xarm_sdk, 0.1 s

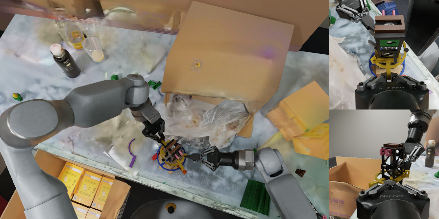R 317 -53 172, 14 97 -19, 99 -14 0, 0. L 381 36 145, -38 -31 -87, -64 77 0, 10. Camera 151 36 1158, 34 -1 -94, -4 -100 0
right.set_servo_cartesian([316.7, -52.8, 171.9, -179.9, -78.9, 81.8])
right.set_gripper_position(0)
left.set_servo_cartesian([381.1, 35.5, 145.3, 179.7, -29.4, -140.4])
left.set_gripper_position(82)

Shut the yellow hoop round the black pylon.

right.set_servo_cartesian([323.8, -51.4, 172.0, -179.9, -79.0, 82.3])
left.set_servo_cartesian([381.1, 35.7, 145.1, 179.8, -29.5, -140.4])
left.set_gripper_position(0)
